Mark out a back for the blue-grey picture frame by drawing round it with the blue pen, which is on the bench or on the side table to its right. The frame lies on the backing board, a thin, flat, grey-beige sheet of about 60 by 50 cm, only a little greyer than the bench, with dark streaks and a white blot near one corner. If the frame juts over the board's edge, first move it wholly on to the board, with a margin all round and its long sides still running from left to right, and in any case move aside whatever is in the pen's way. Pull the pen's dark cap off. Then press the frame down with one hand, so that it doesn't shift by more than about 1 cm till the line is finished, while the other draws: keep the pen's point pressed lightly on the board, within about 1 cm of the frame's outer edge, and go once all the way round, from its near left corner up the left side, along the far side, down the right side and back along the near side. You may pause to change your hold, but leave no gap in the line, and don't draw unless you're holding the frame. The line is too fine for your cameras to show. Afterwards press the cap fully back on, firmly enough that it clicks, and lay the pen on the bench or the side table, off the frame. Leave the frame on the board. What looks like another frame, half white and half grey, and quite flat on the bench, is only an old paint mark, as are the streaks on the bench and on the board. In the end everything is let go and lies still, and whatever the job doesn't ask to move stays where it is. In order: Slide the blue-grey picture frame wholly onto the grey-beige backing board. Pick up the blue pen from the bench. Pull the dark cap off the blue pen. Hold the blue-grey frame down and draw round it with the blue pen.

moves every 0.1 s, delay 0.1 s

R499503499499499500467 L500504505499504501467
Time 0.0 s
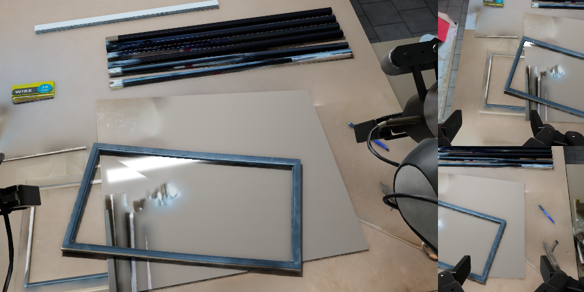C556 R565644355491587548598500519089e582597204 L417649326491590542598501519089e464593186

R498507498499499499467 L500507510498507503467
R495515495497498498469 L499517523495516506469
R493522493497497497479 L498524532494523508480
R491530490495495496488 L498530540492528508491
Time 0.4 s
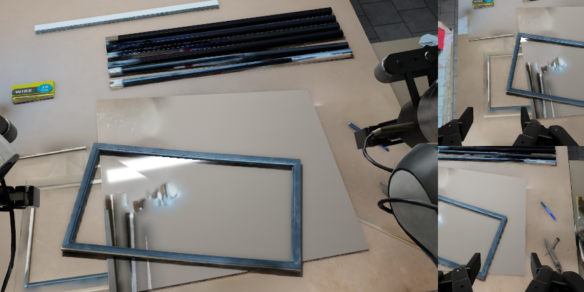C556 R564650353492589545597498522059e583596204 L417655333492592539599510496056e458586194

R489535489494494496500 L497530541492530510500
R488539488493494496500 L497529541492530510500
R488539488494493496500 L497529541493530509500
R488540487494493496500 L497530541493531508500
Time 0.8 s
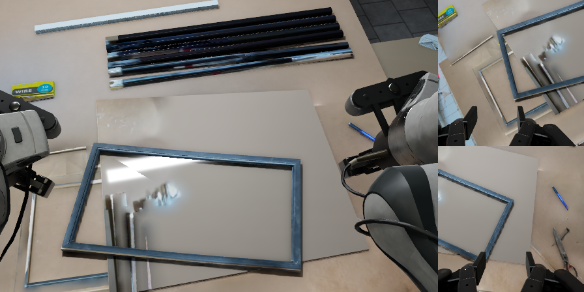C556 R559663348493593536595496530056e584595206 L417667348493594532588521457056e447573214

R487540487494493496500 L497530542493531507500
R487540488493493496500 L497531542492531507500
R488539489493494496500 L497530542492531507500
R488539488493493496500 L498530542493531506500
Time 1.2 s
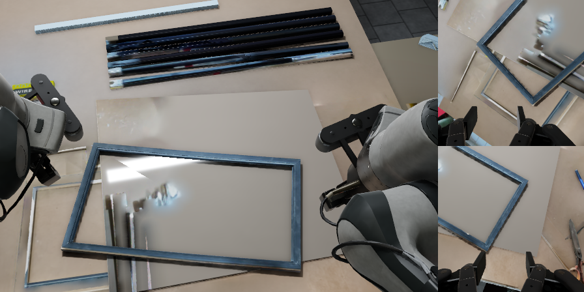C556 R554680342495597525591494541056e588590213 L417680364495597524555523420056e441568241

R487539488494493497500e603505571 L498530541494531504500
R484540487495493499500e614519579 L497531541494532504500
R485545484494492498500e586515578 L498530542493532504500
R485556482491491497500e539493580 L499530542493531503500
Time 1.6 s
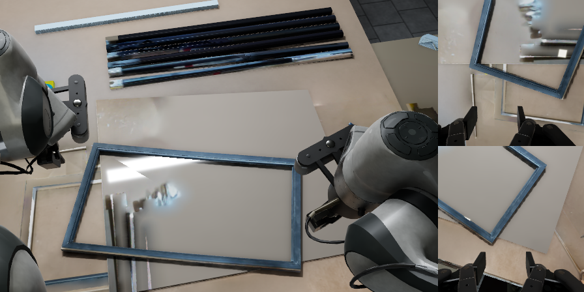C556 R550693338496599516587495549056e607586231 L417693381497598517509517402056e442572267

R484555485491492496500e495472575 L499530542493532502500
R488545491493494497500 L497530541494532501500
R490539493495495498500 L498530541494532501500
R492538493496496500500 L499531542494532500500
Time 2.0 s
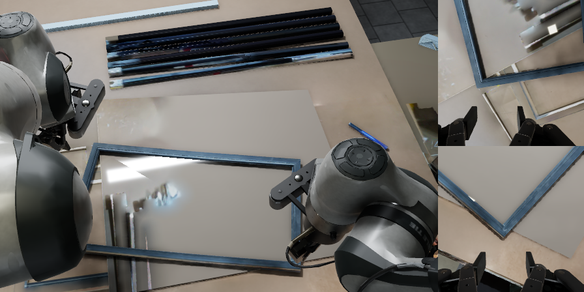C556 R544716330500600503580499560056e607578260 L418707399499600508456507410056e443585292

R494536497497497500500 L498533542494532500500
R497531500 L497539535495527500500
R498528500 L498544528496521500500
R498521501 L500541516497512500500
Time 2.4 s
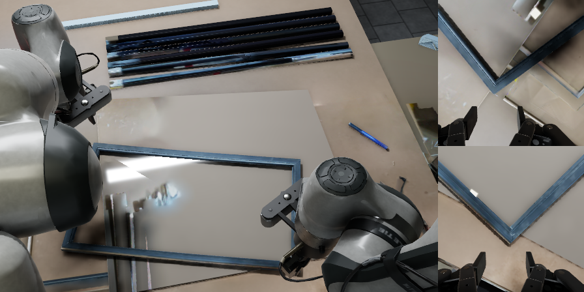C556 R542727329500600500579500562056e591571276 L418721412500600501427501432056e440599306

R500517501 L499534509499504499500
R500511501 L499519502e488511505
R500508501 L499512501e487506501
R499503501 L499505500
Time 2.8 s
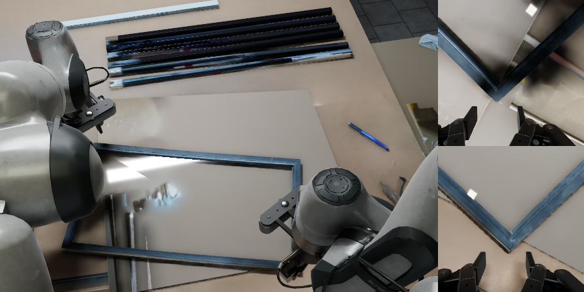C556 R542734329500600500579500562056e575570284 L418733415501600500422500438056e437608313

L500503500
hold
hold
hold
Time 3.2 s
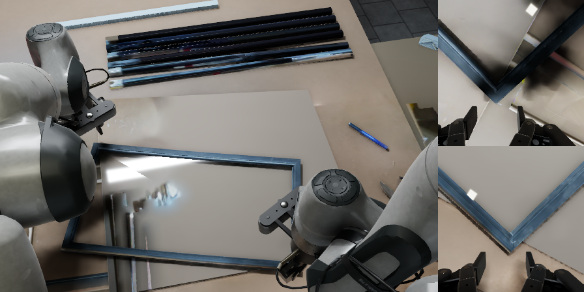C556 R542734329500600500579500562056e572570284 L418734415501600500422500438056e435609313

hold
R501503500500499500500 L502504499500501501500
R501508499 L504508498
R500509500 L504508499
R500504502 L501507499500501500500
L499503500e492502499
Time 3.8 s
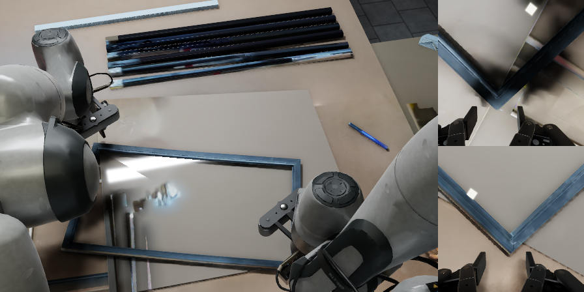C556 R542736329500600500578500563056e565570285 L419737415500600500421500438056e436609313

R502501501 Le493501499
R499503499 L500501501
R499505499
R500500500 L500500500
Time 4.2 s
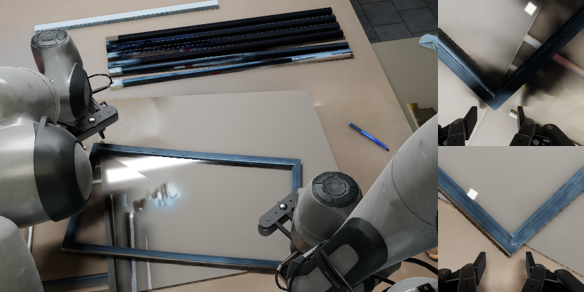C556 R542736329500600500578501563056e565570285 L419738415500600500421500439056e434610313

L500500500
hold
hold
hold
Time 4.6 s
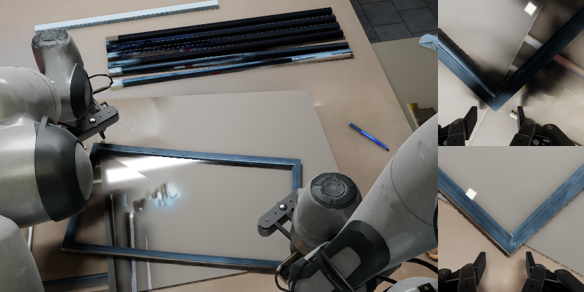C556 R542736329500600500578500563056e565570285 L419738415500600500421500439056e434610313

hold
hold
hold
hold
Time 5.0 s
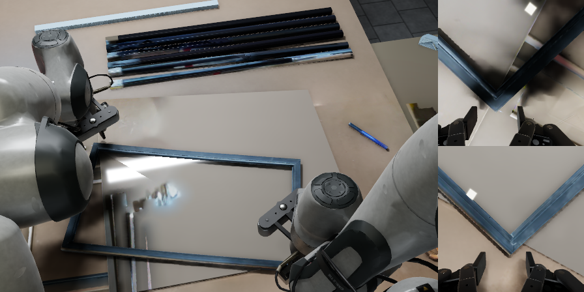C556 R542736329500600500578500562056e565570285 L419738415500600500421500439056e434610313

hold
R500500500e500500500
Re499500500
R501500501e499500499
R501499501500500499500e499500499
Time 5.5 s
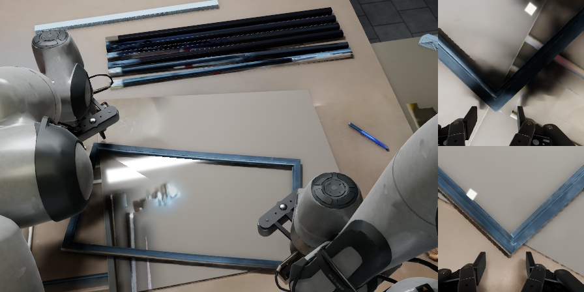C556 R542736329500600500578500562056e565570285 L419738415500600500421500439056e434610313

R501499502e498500498
R501499502e497500498
R502499503499500499500e496500497
R502500502e495500498
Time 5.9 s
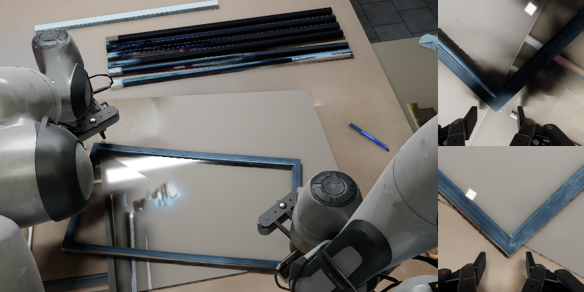C556 R542736330500600500578500562056e565570285 L419738415500600500421500439056e434610313

R502500502499500498500e494500498
Re494500498
R502500501499500498500e495500498
R503500501e495500499
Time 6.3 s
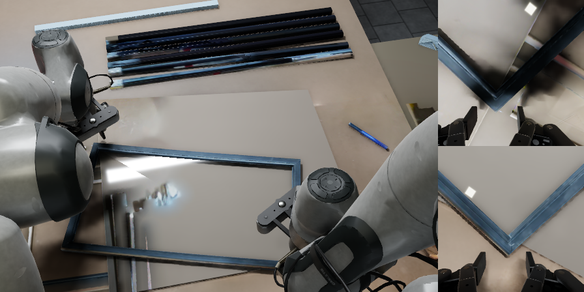C556 R542736330502600499578500562056e564570284 L419738415500600500421500439056e434610313

R502501501499500498500e494500499
R501501500499500498500e493500499
R500501499498500498500e494500500
R501501499e497500500
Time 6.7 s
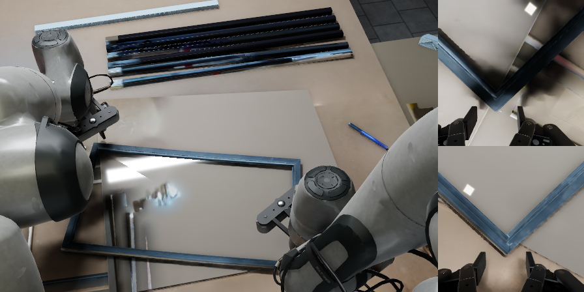C556 R542736330504600497578499563056e562570284 L419738415500600500421500439056e434610313

R501501499498500499500e497500500
R500501498e497501501
R499501497498500498500e497501501
R500501498e498501501
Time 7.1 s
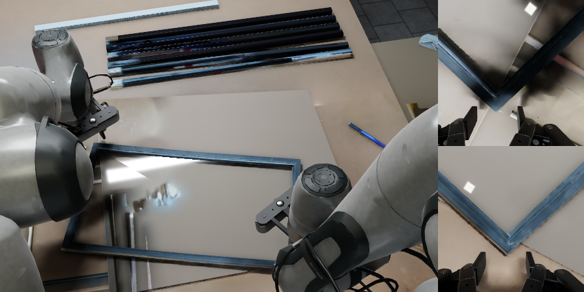C556 R542736330505600495578499562056e561570284 L419738415500600500421500439056e434610313

R500501498e498501502
R499501499498500499500e499501502
R499501498e499501502
Re500501502
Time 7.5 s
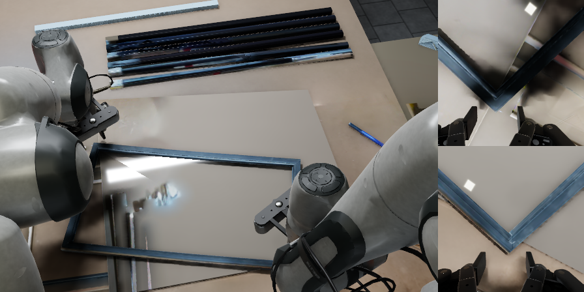C556 R542736329505600494578500562056e561570284 L419738415500600500421500439056e434610313

Re502500502
hold
hold
hold
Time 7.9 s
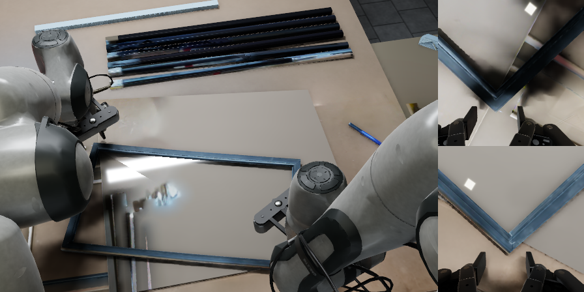C556 R542737329506600493578500562056e560570284 L419738415500600500421500439056e434610313

hold
hold
hold
hold
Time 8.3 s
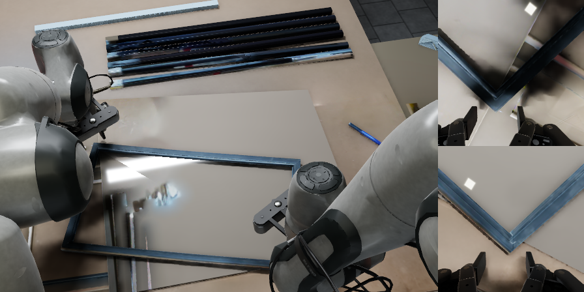C556 R542737329506600493578500562056e560570284 L419738415500600500421500439056e434610313

hold
R500503501 L500501500
R500507501 L501504500
R499510502 L501506500
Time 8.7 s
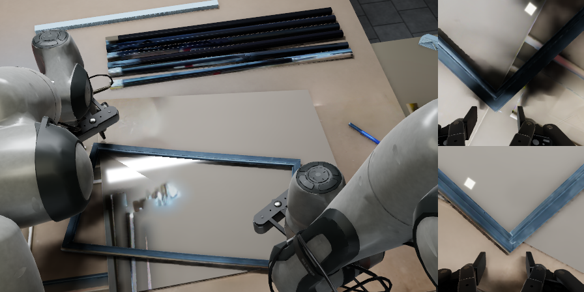C556 R542737329506600493578500562056e559571285 L419738415500600500421500439056e434610313

R499510502501500501500 L501507500
R499509502 L500506500
R500507501 L500504500e492503500
R500505501 L500504501e492503500
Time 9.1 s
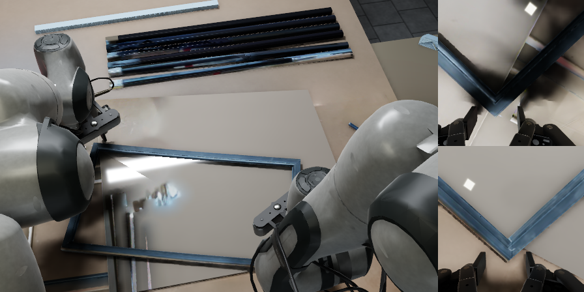C556 R542741329505600493578500562056e552573288 L419740414500600500421500439056e434611314

R499502500 L499503501
R500501500 L499503501
R500500500 L502502502
R500498500 L501502501
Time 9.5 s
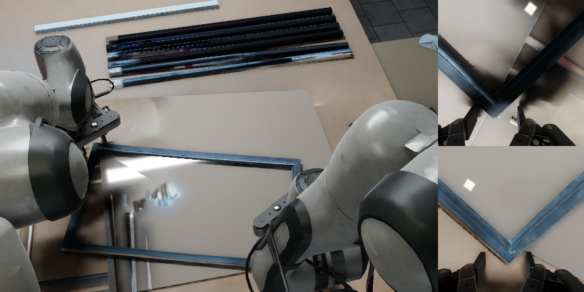C556 R542742329505600493578500562056e551573289 L419741414500600500421500439056e432611314

R500498500 L500502501
L500502501
R500500500 L500502501
R500502500 L500502501
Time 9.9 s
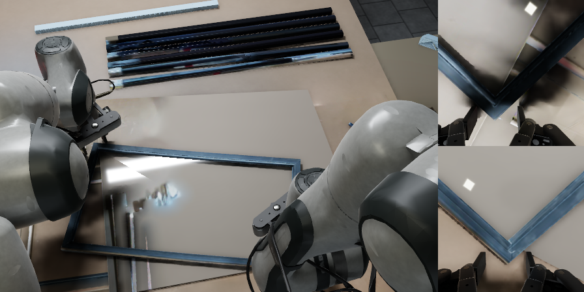C556 R542742330505600493578500562056e551573289 L419742414500600500421500439056e432612314

R500500500 L500500500
R500500500 L500500500
hold
hold
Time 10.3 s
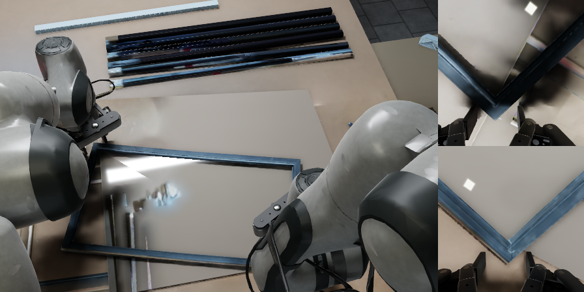C556 R542742329505600493578500562056e551573289 L419742414500600500421500439056e432612314

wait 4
R499498501 L500498499
R499496501 L501496499
R497497503 L503496496
R496499504 L505498494
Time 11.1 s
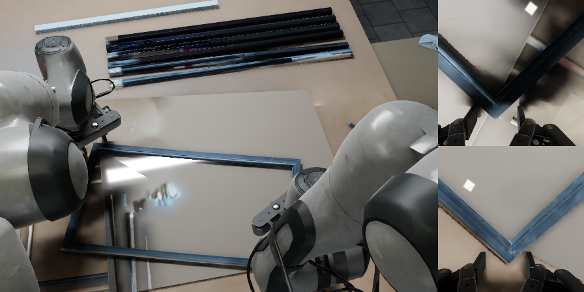C556 R541741330505600494578500562056e551573289 L420741414500600500421500439056e432611313

R495501506 L505500493
R495502506 L505501494
R498501505 L503500496e495497497
R500501504 L502500498e494498498
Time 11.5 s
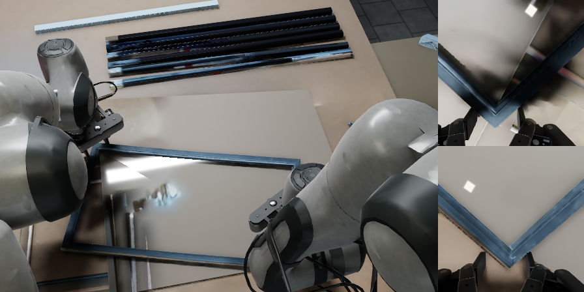C556 R540741332505600494578500562056e551573289 L421741412500600500421500439056e432609312

R503500505500499500500 L501500498
R506500507500498500500 L502500497500498500500
R508501507 L503500496
R509501507500498500500 L504500495500498500500
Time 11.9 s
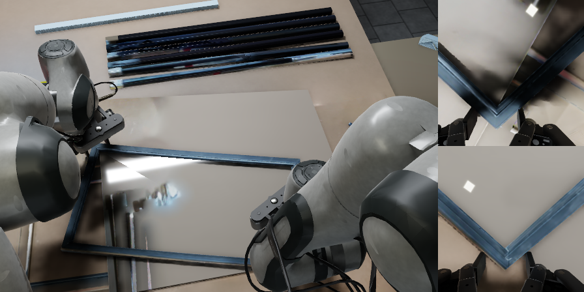C556 R541741333505600494577500563056e551573289 L422741411500600500422500438056e431609312

R509501508501498501500 L505500495
R509501509501498501500 L505501495499498500500
R508501508501498501500 L505501496
R508501508501498500500 L506501495499498500500
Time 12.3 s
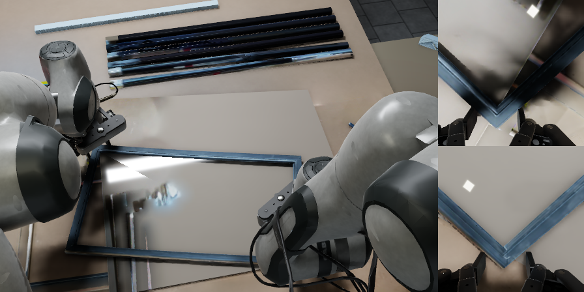C556 R545741335504600494575501566056e553573291 L423741410499600500423500436057e432608311

R509502508502498500500 L507501495499497499500
R509502509502498501500 L507501494
R509502509 L507501495500498499500
R509501509501498501500 L507501495
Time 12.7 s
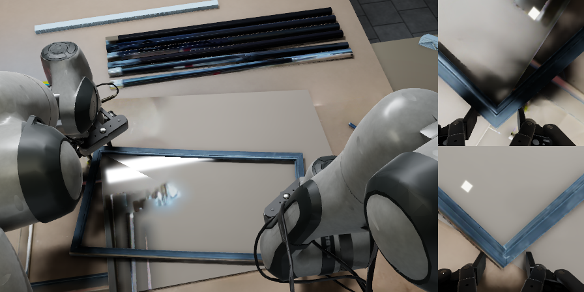C556 R548741337503600496574500568056e553574292 L424741409500600500425500434057e432607311

R507501508 L507502495500498500500
R507501508501498501500 L506502495499498500500
R507501508501498501500 L507502494499498500500
R508501509502498501500 L508501494499498499500
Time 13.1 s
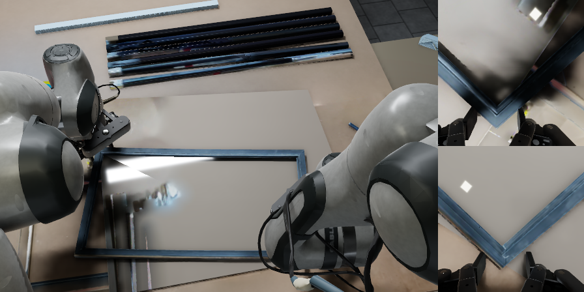C556 R551741340502600497572501570056e555574293 L425741408500600501427500432057e433606310

R508502509502498501500 L508501494499498499500
R507502508502498501500 L507501495499498499500
R508502509 L507501495500498500500
R507501509500498501500 L507501494500498500500
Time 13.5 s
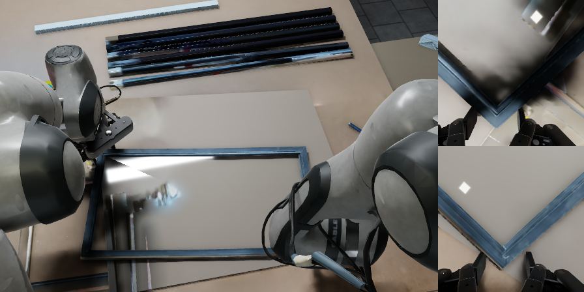C556 R554741342501600500570500572056e556574295 L426741407500600500429500430057e434605310

R507501509 L507501494500497500500
R507501509500498501500 L507502494
R507501508 L506502495499498500500
R507501507500498500500e496502504 L506502495
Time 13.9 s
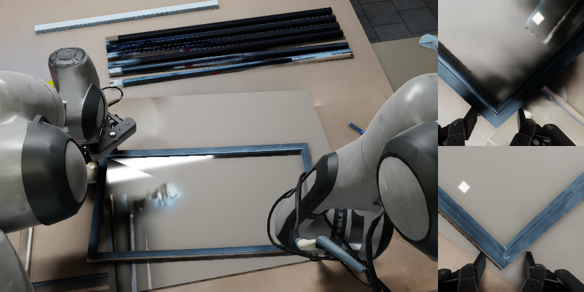C556 R558741345499600500567501574056e558575296 L428741405500600501431500427057e435604309

R505501505e495502502 L505501495
R501501503 L504501496
R499501502 L503501497
L502501498
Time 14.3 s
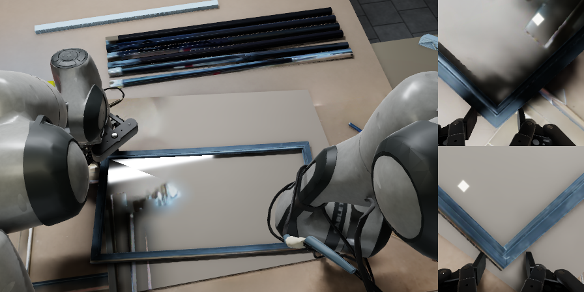C556 R559741346499600499566501575056e557575297 L428741405499600500432500427057e435603309

L502501498
L502501498
L502501498
L502501498
R502500504 L504501497500499499500
R505500506501498500500 L505501495499498499500
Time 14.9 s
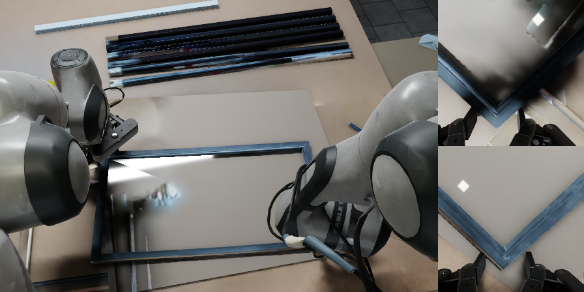C556 R559741346500600499567501575056e557575297 L429741405500600500432500427057e435603309

R508500508 L506501495500497499500
R508500507500498500500 L507501496
R507500506 L506501496500498500500
R507500506500498500500 L506500496
